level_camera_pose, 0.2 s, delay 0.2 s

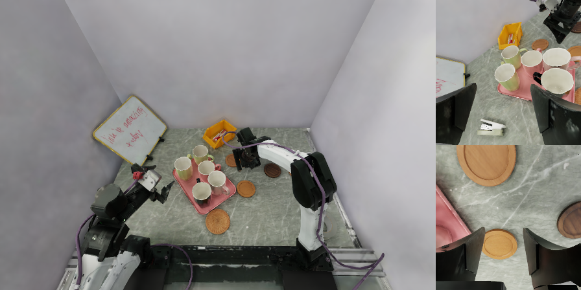R 128 748 507, -10 92 39, 97 1 24, 62. L -207 548 341, 51 8 85, 79 34 -51, 87. Camera 816, -1 75 66, 100 1 0
R532687377490592539597501524062 L448637335551508585579534449087

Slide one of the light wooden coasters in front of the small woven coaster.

R527694374486586549596499529061
